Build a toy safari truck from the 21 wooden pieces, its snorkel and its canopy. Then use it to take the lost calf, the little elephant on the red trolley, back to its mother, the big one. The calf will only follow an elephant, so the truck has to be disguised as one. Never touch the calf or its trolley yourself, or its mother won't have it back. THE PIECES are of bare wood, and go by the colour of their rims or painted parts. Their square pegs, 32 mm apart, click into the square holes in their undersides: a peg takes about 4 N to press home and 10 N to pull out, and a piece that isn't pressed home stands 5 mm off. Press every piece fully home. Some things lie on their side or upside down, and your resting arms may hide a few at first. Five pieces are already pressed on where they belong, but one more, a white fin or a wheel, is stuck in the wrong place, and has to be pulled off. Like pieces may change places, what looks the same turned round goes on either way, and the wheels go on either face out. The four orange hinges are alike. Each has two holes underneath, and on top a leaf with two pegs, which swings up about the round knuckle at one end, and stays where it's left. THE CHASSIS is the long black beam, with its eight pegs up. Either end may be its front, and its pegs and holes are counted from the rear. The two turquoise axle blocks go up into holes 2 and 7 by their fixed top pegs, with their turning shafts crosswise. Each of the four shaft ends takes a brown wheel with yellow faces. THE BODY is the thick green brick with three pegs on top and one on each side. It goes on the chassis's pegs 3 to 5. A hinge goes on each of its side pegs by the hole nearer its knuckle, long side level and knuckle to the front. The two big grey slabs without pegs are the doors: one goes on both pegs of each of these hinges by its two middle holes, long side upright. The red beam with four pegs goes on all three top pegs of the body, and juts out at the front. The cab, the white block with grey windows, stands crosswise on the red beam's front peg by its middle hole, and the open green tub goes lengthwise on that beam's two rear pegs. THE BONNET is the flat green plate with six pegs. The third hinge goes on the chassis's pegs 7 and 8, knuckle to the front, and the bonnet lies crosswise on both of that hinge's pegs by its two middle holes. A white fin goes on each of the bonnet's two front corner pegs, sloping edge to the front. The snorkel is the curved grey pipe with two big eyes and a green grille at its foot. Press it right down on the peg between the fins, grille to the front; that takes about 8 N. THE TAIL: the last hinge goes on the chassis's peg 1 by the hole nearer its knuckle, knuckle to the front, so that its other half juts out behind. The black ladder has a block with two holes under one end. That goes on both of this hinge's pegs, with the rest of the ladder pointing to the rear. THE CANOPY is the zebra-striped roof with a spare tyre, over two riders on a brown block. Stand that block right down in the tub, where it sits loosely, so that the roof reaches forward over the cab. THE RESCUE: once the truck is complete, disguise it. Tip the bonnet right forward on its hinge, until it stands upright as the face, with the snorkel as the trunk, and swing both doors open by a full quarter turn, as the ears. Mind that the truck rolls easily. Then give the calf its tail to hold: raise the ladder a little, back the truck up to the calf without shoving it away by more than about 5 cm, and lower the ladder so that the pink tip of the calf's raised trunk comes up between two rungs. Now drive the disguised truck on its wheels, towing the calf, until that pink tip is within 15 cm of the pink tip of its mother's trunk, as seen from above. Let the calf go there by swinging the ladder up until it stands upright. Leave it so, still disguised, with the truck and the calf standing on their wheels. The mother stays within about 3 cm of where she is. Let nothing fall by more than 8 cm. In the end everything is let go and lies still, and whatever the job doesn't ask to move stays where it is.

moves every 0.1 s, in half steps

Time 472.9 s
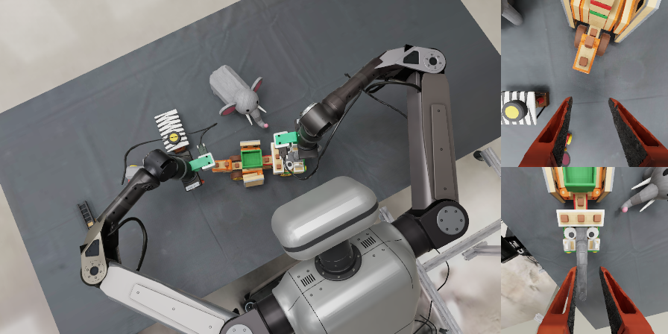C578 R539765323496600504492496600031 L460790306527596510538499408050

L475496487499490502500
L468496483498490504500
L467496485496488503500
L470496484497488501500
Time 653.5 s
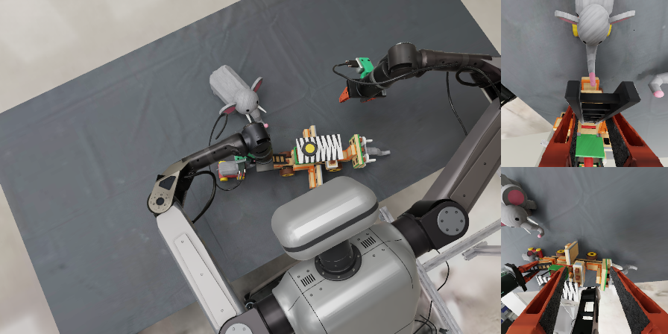C578 R574760354475597500597525508062 L515793317515599499489502599031

L508500502
L506500501501502498504
L506500501
L506500501501500498490
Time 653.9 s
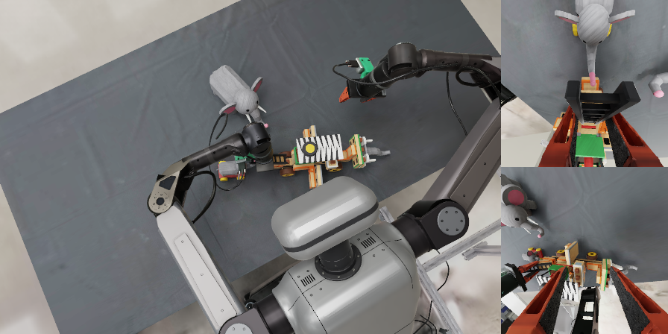C578 R574760354475597500597525508062 L515793317515599499489502599031

L506500501
L506500501501500498504
L506500501
L506500501501500498514
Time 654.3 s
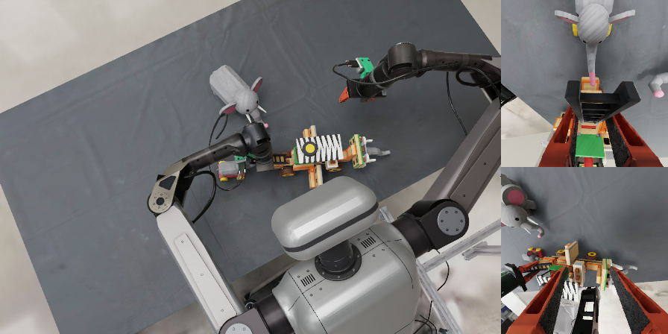C578 R574760354475597500597525508062 L515793317515599499489503599033

L506500501501500498506
L505500503
L503498506
L503498506
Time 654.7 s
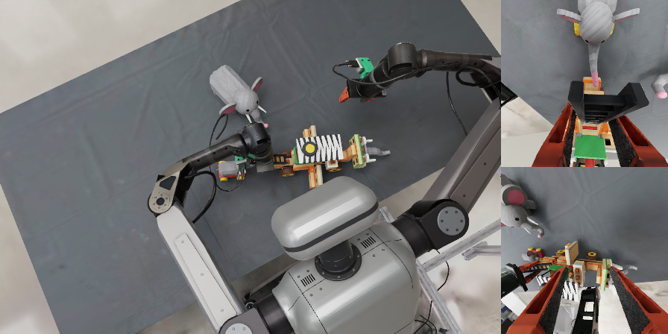C578 R574760354475597500597525508062 L515793317516599498489503599038

L503498506
L503498506
L497492505504500484500
L492488502505500469500
L476486503506496463500
L469486504507494461500
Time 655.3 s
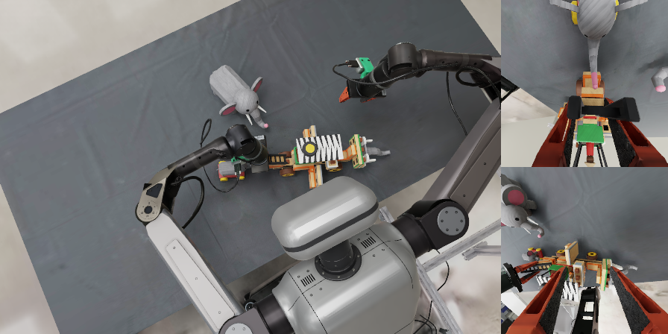C578 R574760354475597500597525508062 L514791317536593501491503600038

L471486503506494460500
L472486501506494460500
L473486504506494460500
L471486503506494460500
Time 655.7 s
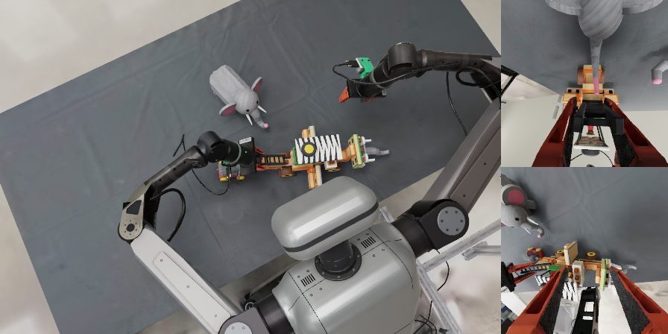C578 R574760354475597500597525508062 L512788316561579504492502600038

L470486505505492462500
L470486505505492462500
L473488504505492466500
L475492505504492471500
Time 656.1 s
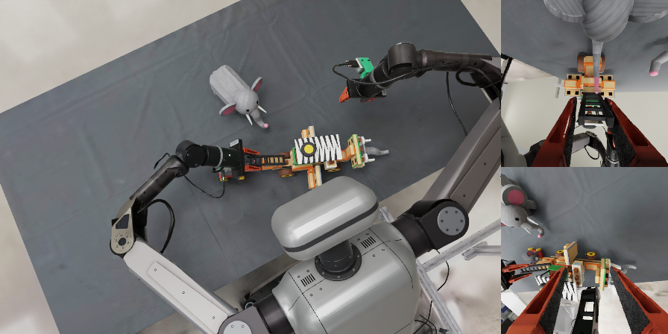C578 R574760354475597500597525508062 L508785315579561507490502600038

L483496507503494486484
L487500507502496496484
L495500504502500501490
L495500504500500500491
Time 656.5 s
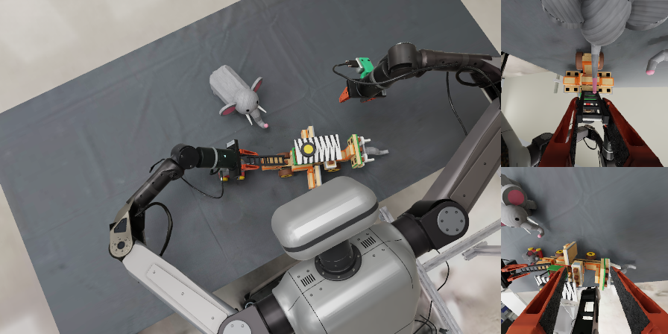C578 R574760354475597500597525508062 L507785315582557509489502599031

L495498504502498501491
L495498504502498501491
L497498505
L497498505
L497498505
L496498507
L497498505
L497498505
L497498505
L497498505
L497498505
L495500504
L496500503
L496500503
L498500504
L498500504
L498500504
L500496504500498509490
L504490505499500515490
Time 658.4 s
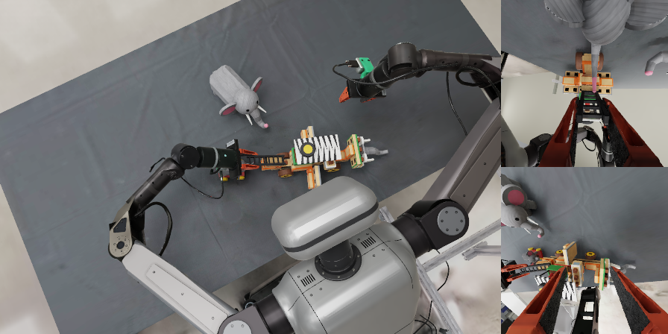C578 R574760354475597500597525508062 L507785316581558509487502599031

L512486504498502524490
L519482503498502529490
L521480502499504531490
L525480504499504531490
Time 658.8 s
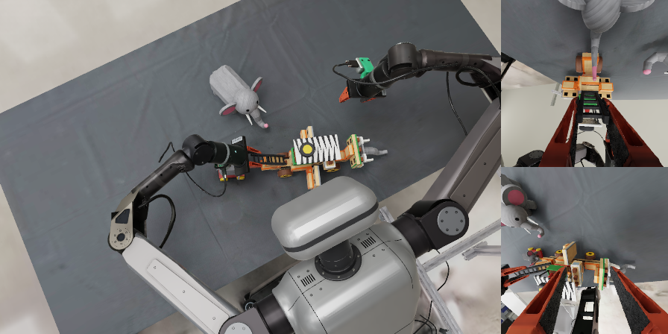C578 R574760354475597500597525508062 L510782316567574507487503599031

L519486503499504522490
L521486502499504522490
L523484503499502527490
L518486505501504523490
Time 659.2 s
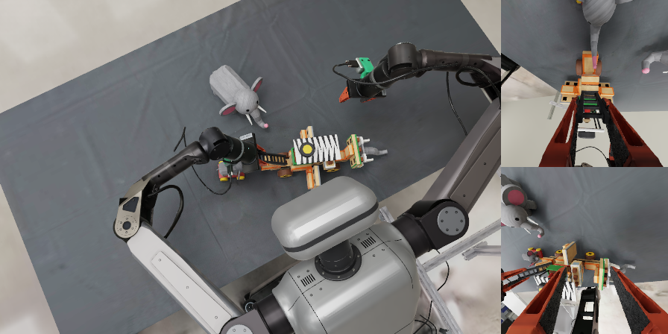C578 R574760354475597500597525508062 L513780317553585505487502599031

L517490502501504512490
L512492504500502509490
L512492504501502512490
L512490504501502512490
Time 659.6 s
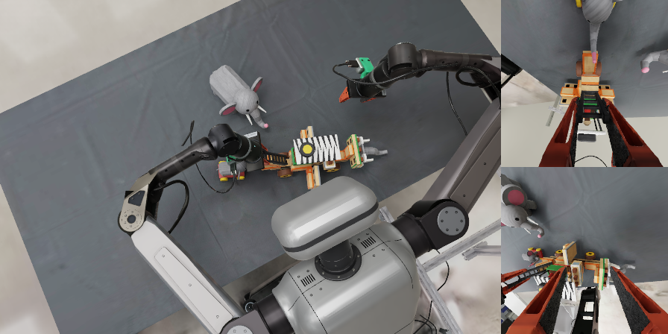C578 R574760354475597500597525508062 L514779317547588504487503599031

L510492503502502510490
L510492503501502507490
L508492502501502507490
L508492502501502507490
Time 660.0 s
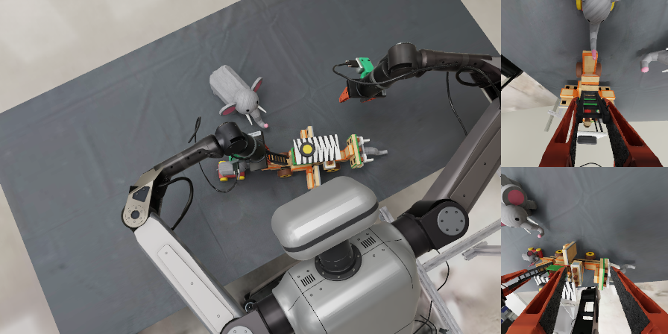C578 R574760354475597500597525508062 L515779317542591504487502599031

L508492502502502505490
L507492504502502505490
L507492504502502505490
L508492502501502507490
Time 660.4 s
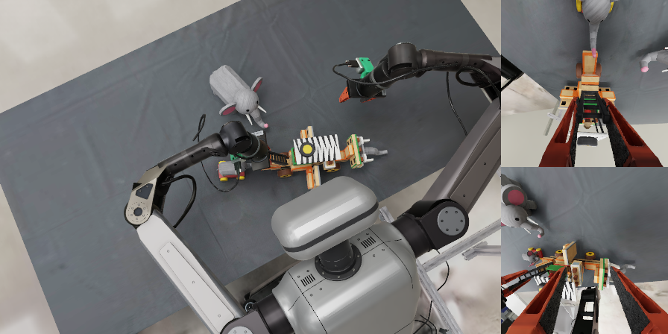C578 R574760354475597500597525508062 L516778317538592503487502599031

L507492504501502507490
L507492504
L507492504
L507492504501502503490
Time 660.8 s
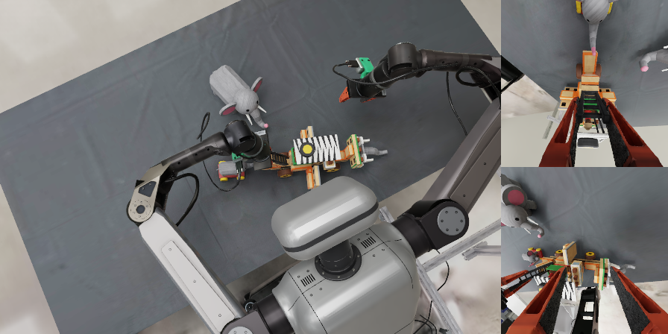C578 R574760354475597500597525508062 L517778317536593503488502599031

L510492503500502504490
L510492503501502507490
L510492503
L508492502
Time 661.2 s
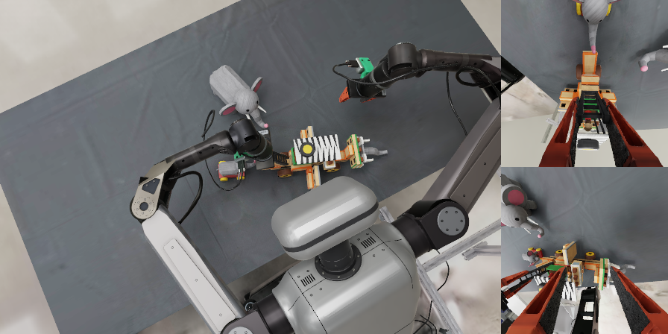C578 R574760354475597500597525508062 L518778317532595503488502599031

L505492503
L505494503
L505494503
L505494503
L505492503
L505492503
L504494502
L504496500
L504494500
L504494502
L504494502
L504494502
L504496502
L504494502
L504494500
L504494500
L504496502500500500514
L504494502500500500507
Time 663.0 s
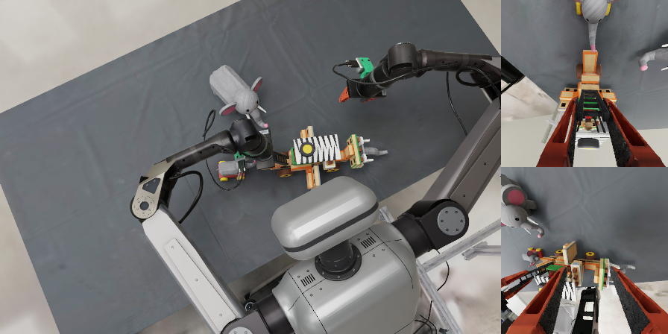C578 R574760354475597500597525508062 L518778317532595503488501599033

L504496502
hold
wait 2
L501500498501500485500
L501500498503500470500
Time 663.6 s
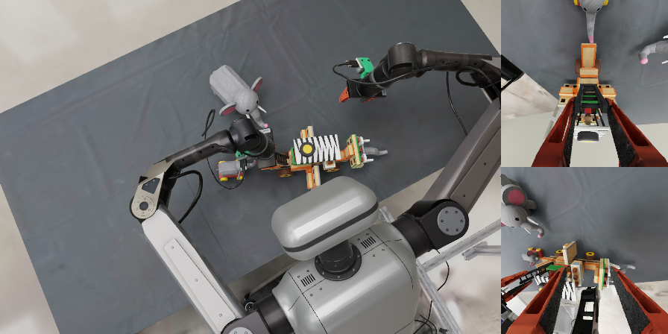C578 R574760354475597500597525508062 L520776318539592504489500599038

L488504498504496463500
L486504497504496463500
L487502495501498478500
L488502496501496478500
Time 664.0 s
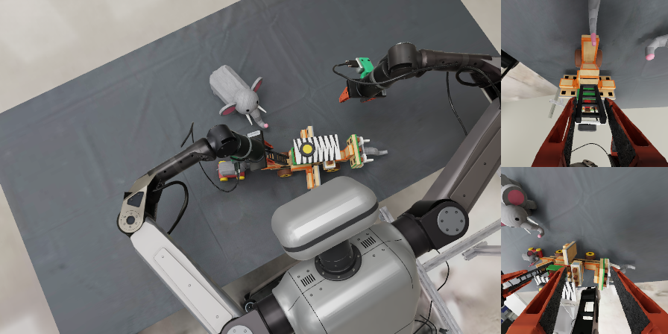C578 R574760354475597500597525508062 L519776318557582506488501599038

L496500498505498466500
L490504497503496461500
L486506497502496462500
L486502501502496462500
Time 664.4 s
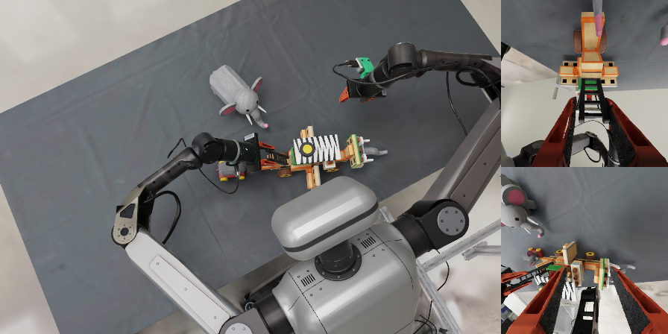C578 R574760354475597500597525508062 L519775317577563508489500599038

L488502501502496462500
L488504501502494467500
L489504499502496471500
L491504500500498484483
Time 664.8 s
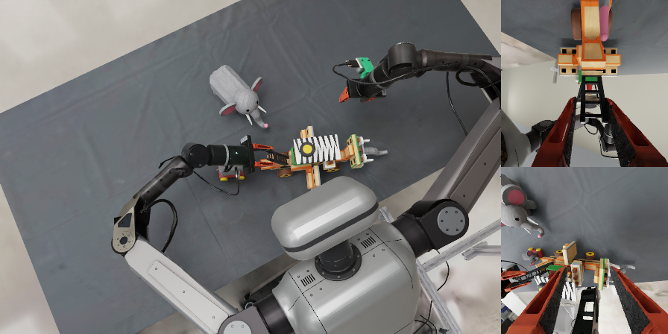C578 R574760354475597500597525508062 L518775317588546510488500599038

L493504501498498495483
L496502498500500500490
L497502496499500502491
L497502496499500502491
L496502498500500500491
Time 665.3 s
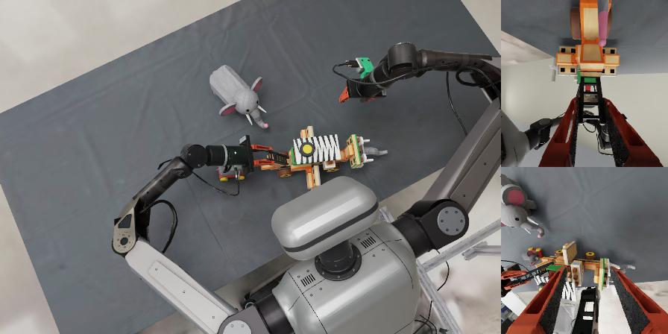C578 R574760354475597500597525508062 L518776317589544511487501599031

L496502498
L496502498
L496502498
L496502498
L497502496
L497502496
hold
L496500500
L496500500
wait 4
L507500499497500510490
L515498501497500519490
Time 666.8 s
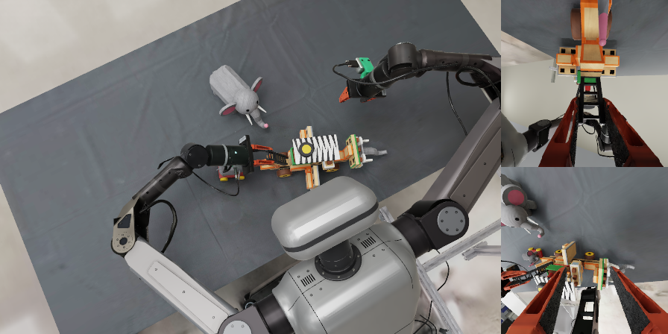C578 R574760354475597500597525508062 L518775317587548511486502599031

L524498502497502526490
L531496501497502526490
L529498502499504522490
L529498502499504520490
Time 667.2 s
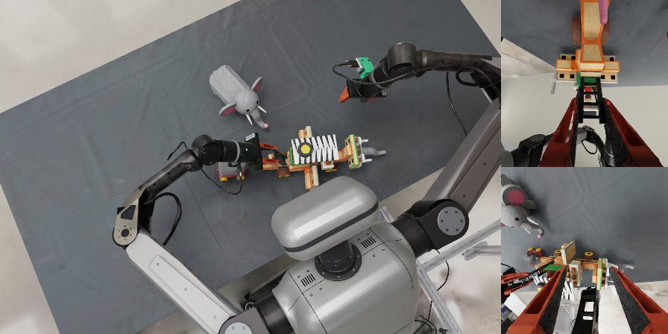C578 R574760354475597500597525508062 L521775318578562510486501599031

L529500502499502520490
L529500502499502520490
L527500501498502517490
L521498500499502511490
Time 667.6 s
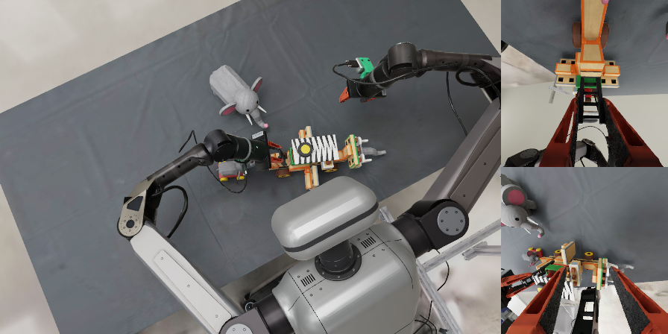C578 R574760354475597500597525508062 L525775318569572509486501599031

L520500501500502509490
L520500501499502511490
L521502500498502512490
L519502499499502511490
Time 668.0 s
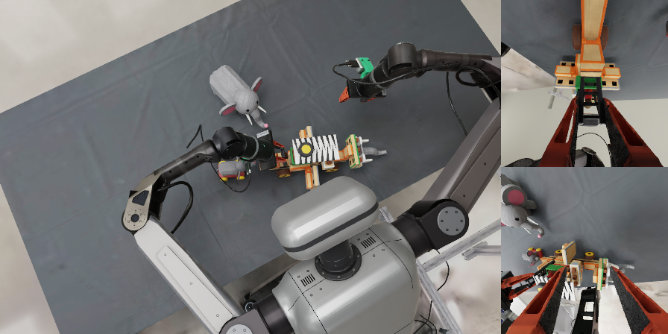C578 R574760354475597500597525508062 L527776319564577508486501599031

L519500499499502511490
L516500500500502509490
L513500500
L513500500500502504490
